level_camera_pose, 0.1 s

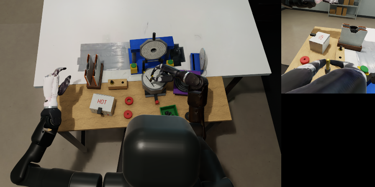R 60 998 515, -91 39 -16, -20 -6 98, 6, tips -19 91 179, -20 120 189, -27 87 128, -44 92 126, -64 97 121. L -316 938 502, 55 35 76, -38 -71 59, 32, tips -2 101 164, -4 156 169, 13 111 115, 30 104 112, 46 110 111. Camera 1180, 1 92 40, 100 -1 0
R515750379409539484480494598006t500500500i500500500m500500500r500500500l500500500 L421734376555535576462429559032t500500500i500500500m500500500r500500500l500500500

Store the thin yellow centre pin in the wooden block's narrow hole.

R513742370411531466462493592000 L425735371567522570452441565031t500501500i500499500
